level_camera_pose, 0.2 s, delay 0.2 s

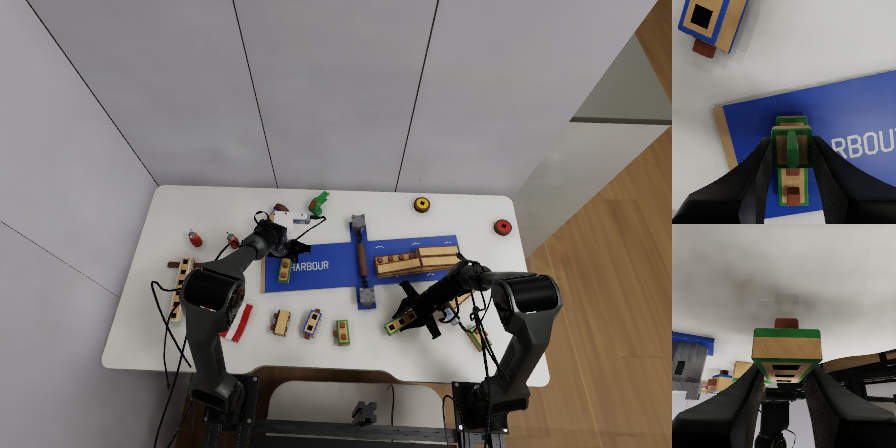R 173 1045 274, -60 74 -30, 46 1 -89, 31. L -152 1027 477, 2 97 24, 100 0 -9, 30. Camera 1089, 0 88 48, 100 0 0
R543761318440574470546501411031 L462757369502597524600500491030

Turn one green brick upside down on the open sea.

R543765318439572468546500411018 L462757369502597524600500491017
